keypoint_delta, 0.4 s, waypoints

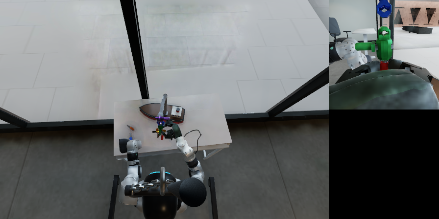R -11 901 293, -99 0 12, 12 1 99, 12, tips -28 77 130, -23 91 128, -57 44 58. L -216 1066 270, 12 83 55, -99 7 11, 35, tips 24 55 122, 24 94 126, 50 34 46. Camera 1100, 1 91 42, 100 -1 0

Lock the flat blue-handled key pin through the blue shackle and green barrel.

R500500500501500512498500488i500500500 L503499505492500501505502498t500500500i500500500
